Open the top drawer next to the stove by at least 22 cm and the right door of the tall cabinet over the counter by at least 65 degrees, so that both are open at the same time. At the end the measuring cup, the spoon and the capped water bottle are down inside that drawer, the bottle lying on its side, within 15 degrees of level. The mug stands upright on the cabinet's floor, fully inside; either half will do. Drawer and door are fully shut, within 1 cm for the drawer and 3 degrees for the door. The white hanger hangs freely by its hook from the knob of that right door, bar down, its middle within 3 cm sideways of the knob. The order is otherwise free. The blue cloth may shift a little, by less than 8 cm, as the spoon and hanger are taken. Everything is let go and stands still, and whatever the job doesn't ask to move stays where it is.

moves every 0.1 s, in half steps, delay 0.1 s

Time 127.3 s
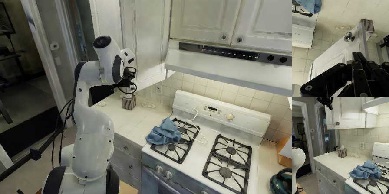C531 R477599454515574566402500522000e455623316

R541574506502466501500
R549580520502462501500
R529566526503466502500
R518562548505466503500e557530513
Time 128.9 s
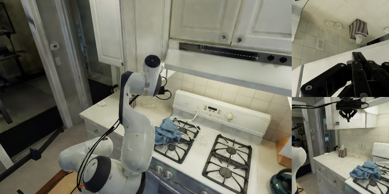C531 R503619476493571571401500489000e478629327

R478530550500482500500
R472526544500484500500
R467526541500484500500
R466526538499486502500
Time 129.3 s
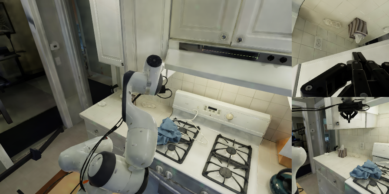C531 R503620480491570571401501487000e480628330

R466526538501486503500
R466526538501486503500
R466528533501488503500e513496517
R469528528500488504500e512498514
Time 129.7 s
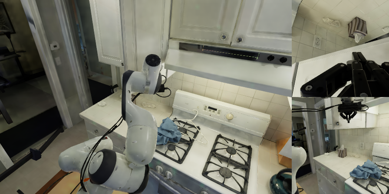C531 R501620482491570571401502486000e480626331

R471528525500488504500
R471528522500488504500
R472528520500488504500
R472528520500488504500
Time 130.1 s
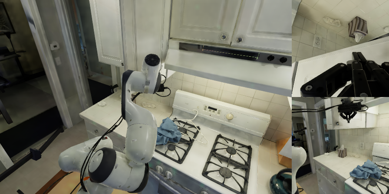C531 R501620483492570571401502486000e480626331

R472528520500488504500
R470528519500488504500
R471528518500488504500
R471528518499488506500
R471528518499488506500
R471528518499488506500
R471528518499488506500
R471528518499488506500
R471526518500488504500
R476516514501490503500
R484508507501492503500
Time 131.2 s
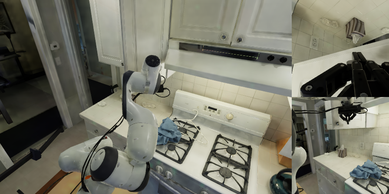C531 R499623485489571570401501484000e481626332

R490502501502494501500
R491500499
R492500498
R492500498
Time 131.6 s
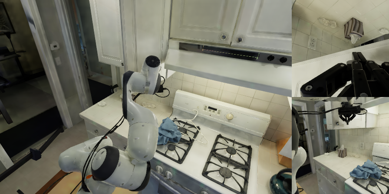C531 R499623486488571569402501482000e482626333

R492500498
R492500498
R492500498
R494500499
R496500500
hold
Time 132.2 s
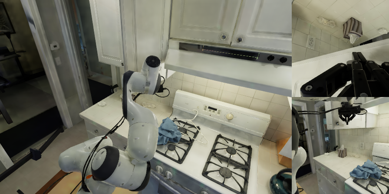C531 R498623486487571569402500481000e482626333

hold
R495502501
R492502505502502501500
R486502512502504501500
R481502517499508502500
R474502524499512502500
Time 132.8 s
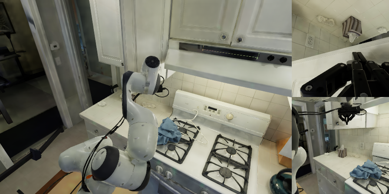C531 R497623487486570570402501480000e482625333

R470502531497516501500
R462500540497520501500
R457500549496522500500
R452500558497526498500
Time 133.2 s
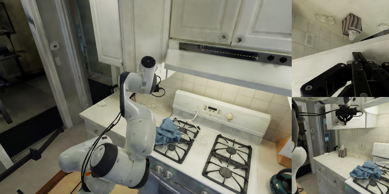C531 R492623491488569571401499484000e481622335

R452500565498528496500
R455500569496528495500
R457500572496528495500
R462500575496528495500
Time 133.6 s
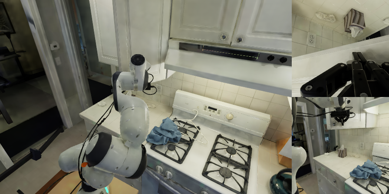C531 R485623500494569572400498494000e477614339

R468500578498530496500
R473498581498530496500e448418572
R478494585499530495500e444418579
R484492586497530494500
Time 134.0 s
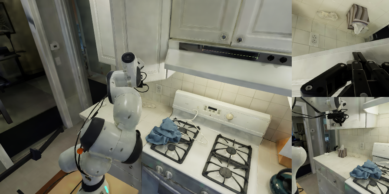C531 R479624510502570572400497505000e472604347

R486492587497530494500
R490490592499530495500
R492490595499530495500
R497490596499530495500
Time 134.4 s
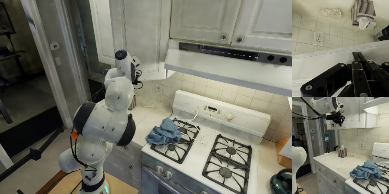C531 R476625521510570570401498516000e465595358

R500490595500530496500
R503490597499530497500
R508490600499530497500
R511490599501528498500
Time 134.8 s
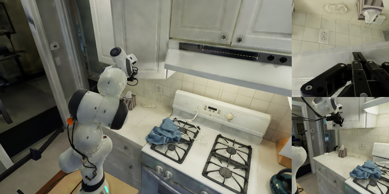C531 R475625533519571568404500528000e457588371

R513488596501528498500
R517488596501528498500
R521488598501530498500
R524486598502530497500
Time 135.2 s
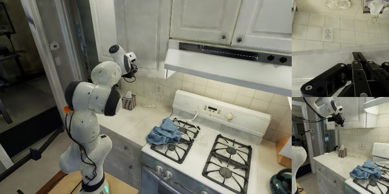C531 R476625544526571565407499538000e449585385

R527486595500530496500
R520486572501522494500
R520486565500520493500
R519486558500516493500
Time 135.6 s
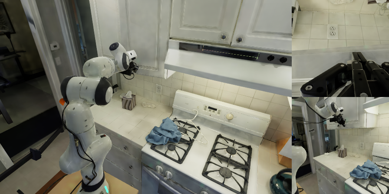C531 R479625555532571562412498548000e437584399

R519488551499514495500
R520488544499512495500
R516492532497510494500
R514494527497508494500
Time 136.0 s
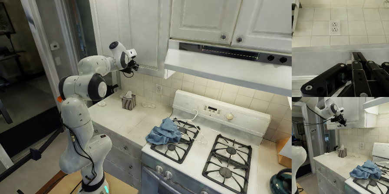C531 R481624562536570561415498553000e430586408

R513496522496506495500e484514535
R511496521497506498500
R509496519496506500500
R508498518496506500500
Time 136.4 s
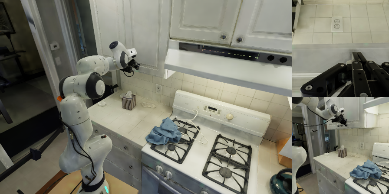C531 R484624565540569560417499556000e427588412

R505500519496506500500
R501500514496506500500
R502500515
R502500515
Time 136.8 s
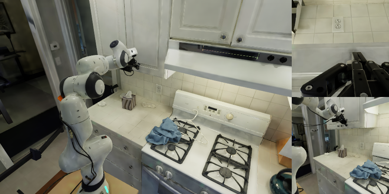C531 R484623566540570559418498557000e426589414

R502500515
R502502515
R502502515
R502502515
R502502515
R491506495
R479512476
R479536457498502499514
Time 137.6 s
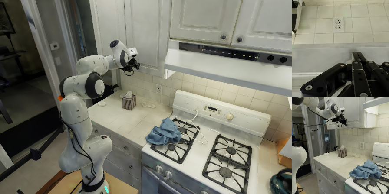C531 R484623566541570558418499558000e426589414

R478558438501502505505
R481568430502502513500
R496578440501500517504
R508584451503500518508
